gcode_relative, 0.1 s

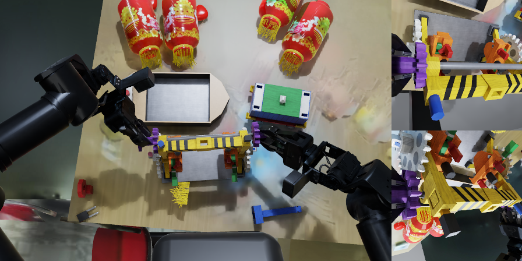R 387 -158 167, 51 75 -41, 59 4 80, 22. L 378 153 175, -46 -51 -73, -82 -6 56, 23. Camera 155 20 1162, 24 0 -97, 0 -100 0

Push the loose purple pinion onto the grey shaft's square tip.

T1 G91 G1 X0.0 Y2.0 Z-0.1 A0.0 B0.0 C0.0 S0.0
T2 G91 G1 X0.0 Y0.0 Z0.0 A0.0 B0.0 C0.0 S0.0
